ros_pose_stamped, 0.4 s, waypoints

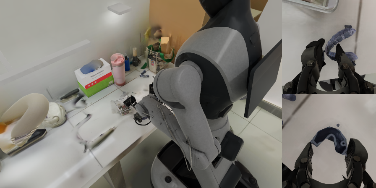R 251 18 16, 39 39 -84, 70 -72 -1, 70. L 237 180 19, 37 -15 -92, -5 -99 14, 19. Camera -205 595 893, 49 -46 -74, -69 -72 0
right_pose: {position: {x: 0.2510, y: 0.0183, z: 0.0165}, orientation: {x: -0.889, y: -0.358, z: -0.262, w: 0.111}}
right_gripper: {position: 0.0701}
left_pose: {position: {x: 0.2374, y: 0.1801, z: 0.0190}, orientation: {x: 0.979, y: -0.013, z: 0.188, w: 0.074}}
left_gripper: {position: 0.0192}

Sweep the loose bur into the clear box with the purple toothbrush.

right_pose: {position: {x: 0.2563, y: -0.0038, z: 0.0478}, orientation: {x: -0.893, y: -0.347, z: -0.264, w: 0.112}}
right_gripper: {position: 0.0294}
left_pose: {position: {x: 0.2381, y: 0.1941, z: 0.0384}, orientation: {x: 0.979, y: -0.014, z: 0.188, w: 0.075}}
left_gripper: {position: 0.0000}
